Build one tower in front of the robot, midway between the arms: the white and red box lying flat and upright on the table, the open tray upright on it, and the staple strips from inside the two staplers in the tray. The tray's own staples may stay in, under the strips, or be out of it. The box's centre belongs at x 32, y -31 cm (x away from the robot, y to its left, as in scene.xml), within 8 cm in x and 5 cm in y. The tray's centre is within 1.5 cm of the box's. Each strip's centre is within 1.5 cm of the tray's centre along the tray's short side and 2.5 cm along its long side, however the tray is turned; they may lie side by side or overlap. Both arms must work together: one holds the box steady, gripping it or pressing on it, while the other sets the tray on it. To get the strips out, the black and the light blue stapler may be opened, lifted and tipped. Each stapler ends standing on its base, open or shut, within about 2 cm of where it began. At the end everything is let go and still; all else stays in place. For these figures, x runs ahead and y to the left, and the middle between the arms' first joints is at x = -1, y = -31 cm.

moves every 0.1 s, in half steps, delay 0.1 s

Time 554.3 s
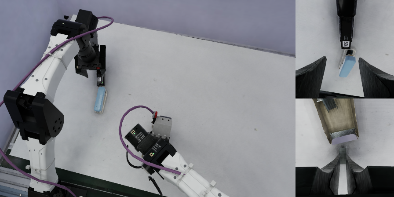C569 R509685266509594533598498480012 L448672339498599515599501510059

R507420552525474501500 L509464492505502497500
R514450567530464498500 L509464492505502497500
R511470579534458497500 L509464492507502496500
R505482573534460497500 L509464494507502496500
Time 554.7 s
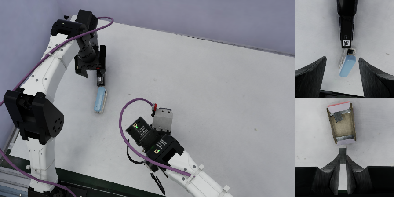C569 R510677274505590543599500490012 L448672339498599515599501510059

R501488561530464498500 L509466494507502496500
R493482542525474501500 L509466494507502496500
R488474531519482504500 L509466494507502496500
R490472519515488505500 L509466494507502496500
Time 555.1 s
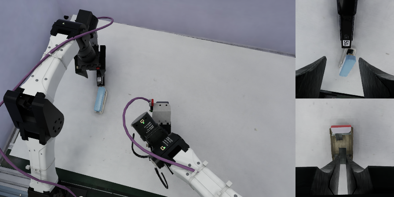C569 R511679280501586551600497502012 L448672339498599515599501510059

R492474512511492504500 L509466494507502496500
R495478507509494504500 L509470494505502497500
R497478507507496505500 L507482494
R497478507507496505500 L507498494
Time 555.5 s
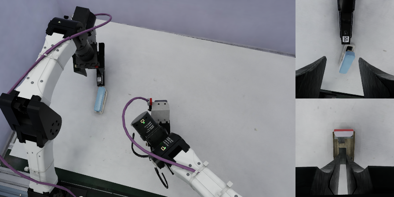C569 R511679281500585552600498504012 L448667339499598520599499510059

R497480505507496505500 L505510495
R495480505507496505500 L505512495
R495480503507496505500 L505512495
R495480503507496505500 L505512495
R495478503507496505500 L503512495
R495480503507496505500 L501510496
R497480503507496503500 L499510496
R495478503507496505500 L499510496
R497480503507496503500 L499510496
R497480503507496503500 L499510496
R497480503507496503500 L499510496
R495478503507496505500 L499510496
R495480503507496505500 L499510496
R495480503507496503500 L500510498
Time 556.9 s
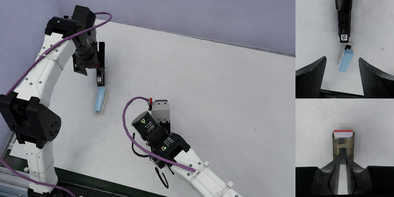C569 R511678281499585553600498504012 L448666339500598520600498510059

R495486503505496503500 L500510498
R497488503 L500510498
R496488501 L500510500
R496488501 L500510500
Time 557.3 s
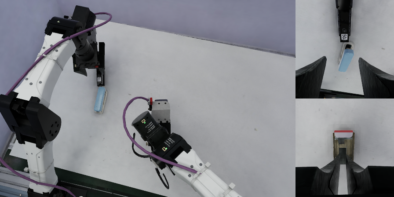C569 R511677281499585553600498505012 L448667338500598519600499510059

R496488501 L500508500
R496488501 L500508500
R496488501 L500508500
R496490501 L500508500
R496492501 L500508500
R496498501 L500508500
L500508500
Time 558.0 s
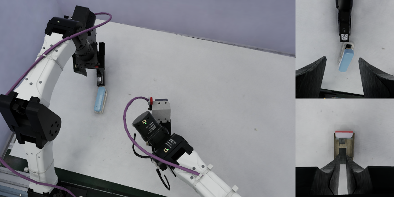C569 R511676282498584555600499506012 L448667338500598519600499510059

R498502498 L500508500
R498502498 L498508500
R498506500 L498508500
R498510500502500502500 L500508500
R497516503504500501500 L500508500
R497518503506500501500 L500508500
R495516505508500500500 L500508500
